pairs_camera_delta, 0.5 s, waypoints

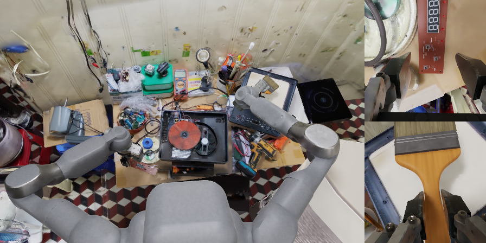R 393 -144 1339, 41 -15 90, 67 72 -19, 22. L -255 196 1300, 1 43 90, -36 84 -40, 52. Camera 1322, 1 -43 -90

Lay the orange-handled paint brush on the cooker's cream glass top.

R: position x=+33 y=-8 z=+37 rotation rx=+0.0 ry=+4.0 rz=+7.4 grip=-22 | L: position x=-1 y=+17 z=+34 rotation rx=-0.4 ry=-0.2 rz=-0.6 grip=+1
